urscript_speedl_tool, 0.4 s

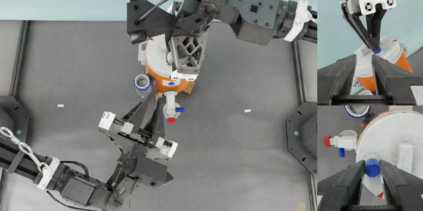R 27 563 270, -27 96 -2, -4 1 100, 15. L -9 535 167, 39 -10 92, 82 48 -30, 16. Camera 810, 0 96 28, 100 0 0

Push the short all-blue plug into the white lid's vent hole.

speedl(in_tool([-0.001, 0.000, 0.000, 0.00, 0.01, 0.01]), a=5) # right
rq_move(255) # right
speedl(in_tool([0.000, 0.000, 0.000, 0.00, 0.00, 0.00]), a=5) # left
rq_move(195) # left
